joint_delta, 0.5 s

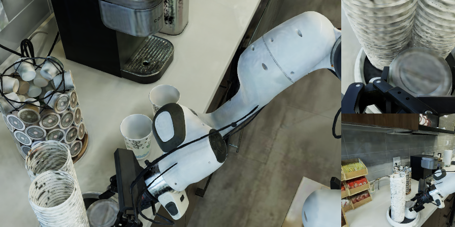R joints 107 -35 -99 -134 -149 180 -80, 517 202 88, 58 50 -64, 65 -76 0, 88. Camera 155 507 996, 32 -55 -77, -86 -50 0

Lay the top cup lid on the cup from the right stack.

R499503501504508501496501
